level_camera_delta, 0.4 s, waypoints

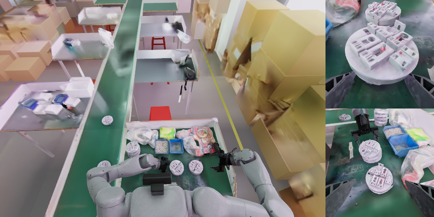R 322 1050 409, -71 67 20, 27 0 96, 83. L 58 1206 415, 70 71 9, 12 0 -99, 77. Camera 1223, 0 76 65, 100 1 0

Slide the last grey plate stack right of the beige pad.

R500500500500500500499 L512500500500501500499
